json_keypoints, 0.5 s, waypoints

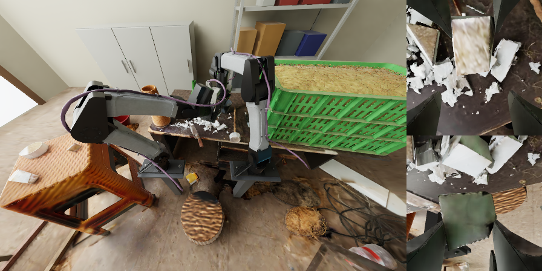R 310 -51 132, -9 0 -100, -42 -90 4, 40. L 243 -14 138, 74 -43 -52, -51 -86 -2, 59. Camera -248 -1 547, 65 5 -76, 4 -100 -3
{"right": {"points": [321.4, -50.5, 251.1, 323.0, -23.8, 130.3, 297.4, -78.4, 133.0]}, "left": {"points": [153.9, 37.5, 200.1, 223.0, -47.8, 137.5, 263.2, 20.4, 138.9]}}

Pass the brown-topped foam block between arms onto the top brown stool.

{"right": {"points": [321.3, -50.6, 251.0, 322.3, -25.5, 130.3, 298.3, -76.7, 132.8]}, "left": {"points": [178.2, 19.3, 185.9, 251.0, -62.7, 122.8, 288.3, 7.9, 124.6]}}
